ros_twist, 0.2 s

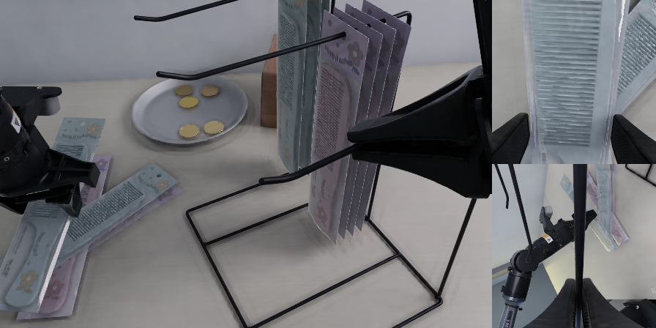R 197 -105 283, 43 78 -46, -43 -27 -86, 4. L 339 220 70, 20 2 -98, -7 -100 -3, 60. Camera 5 -34 450, 72 3 -69, 0 -100 -4

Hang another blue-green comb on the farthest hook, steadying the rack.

right_twist: {linear: {x: 0.000, y: 0.000, z: 0.000}, angular: {x: 0.00, y: 0.00, z: 0.00}}
right_gripper: {position: 0.000}
left_twist: {linear: {x: -0.012, y: -0.011, z: 0.075}, angular: {x: 0.06, y: -0.57, z: -0.33}}
left_gripper: {position: 0.055}
